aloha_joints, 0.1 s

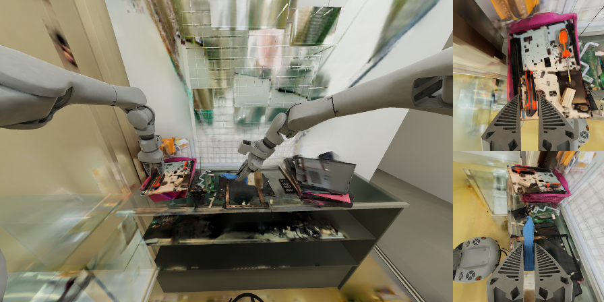R joints 78 -38 -136 -101 76 -23 30, 601 -29 175, 25 46 -85, 97 -12 21, 26. L joints -78 35 150 -60 -148 66 24, 630 420 176, 21 18 -96, 7 -98 -17, 47. Base. Camera 52 26 572, 91 1 -41, 0 -100 -2
[-1.362, 0.611, 2.617, -1.045, -2.590, 1.157, 0.420, 0.39, 1.366, -0.660, -2.371, -1.770, 1.322, -0.408, 0.517, 0.21, 0.000, 0.000, 0.000]

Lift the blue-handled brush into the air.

[-1.368, 0.623, 2.619, -1.084, -2.513, 1.089, 0.349, 0.40, 1.366, -0.660, -2.371, -1.770, 1.322, -0.408, 0.517, 0.00, 0.000, 0.000, 0.000]
